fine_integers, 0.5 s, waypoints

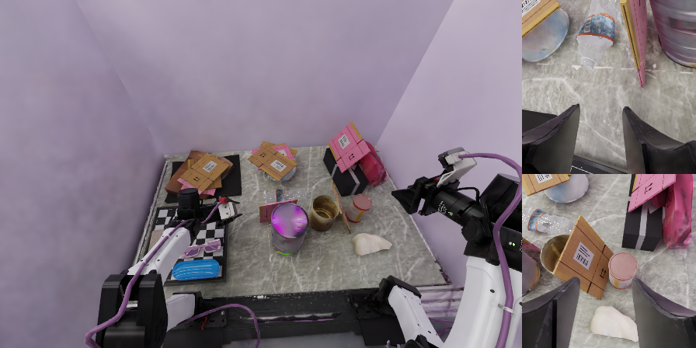R 220 -313 347, 90 26 -34, 28 -96 0, 48. L 307 159 143, 36 -88 -30, -89 -24 -39, 39. Camera -82 72 826, 63 -1 -78, -5 -100 -3
22023,-31288,34690,-24261,-3467,-16993,4762,30730,15921,14337,15592,-16016,15171,3948

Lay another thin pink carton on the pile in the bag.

22040,-31232,34673,-24228,-3440,-16951,4770,29660,11991,11848,14988,-14433,13466,3986
